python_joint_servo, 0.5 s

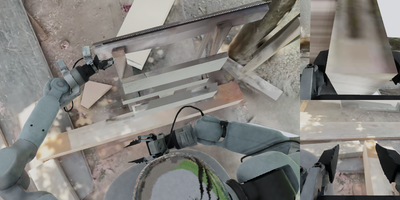R joints -67 38 -13 125 14 0 -31, 205 75 418, 9 95 -29, 99 -6 11, 51. L joints -1 -57 63 -60 -141 36 38, 588 -45 442, 25 -97 -1, 0 -1 100, 61. Camera 122 25 1492, 22 -8 -97, -36 -93 0
right.servo_j([-1.162, 0.655, -0.224, 2.174, 0.239, -0.003, -0.533])
right.gripper.move(0.051)
left.servo_j([-0.010, -0.991, 1.097, -1.055, -2.459, 0.630, 0.662])
left.gripper.move(0.061)

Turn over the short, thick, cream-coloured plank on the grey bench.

right.gripper.move(0.052)
left.servo_j([-0.010, -0.994, 1.098, -1.048, -2.459, 0.627, 0.667])
left.gripper.move(0.027)
